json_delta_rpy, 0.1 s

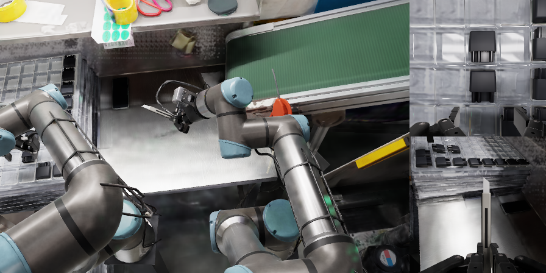R 303 85 275, 29 58 -77, 96 -19 22, 12. L 199 558 205, 0 0 -100, 13 -99 0, 74. Camera -324 -17 1190, 52 1 -85, 1 -100 0

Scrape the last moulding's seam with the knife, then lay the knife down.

{"right": {"grip": 0.00}, "left": {"position": {"x": -3.1, "y": -2.0, "z": 3.5}, "rotation": {"roll": 0.0, "pitch": -0.3, "yaw": 0.0}, "grip": 1.00}}
